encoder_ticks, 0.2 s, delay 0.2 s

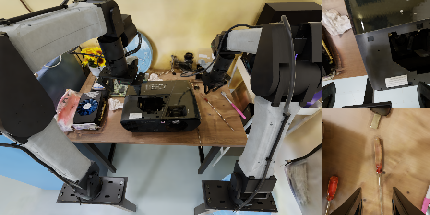R joints 3 116 91 -60 -3 -22, 405 -199 77, 8 6 -99, 42 -91 -2, 36. L joints -17 95 89 -82 -1 -8, 287 145 187, 3 1 -100, -16 -99 -1, 97. Camera -80 -6 548, 63 4 -78, 4 -100 -2
2082,3372,3087,1366,2009,1800,36,1853,3128,3060,1111,2039,1956,97

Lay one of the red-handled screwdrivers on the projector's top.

2093,3418,3127,1373,2015,1776,35,1964,3073,3044,1084,2048,2097,98
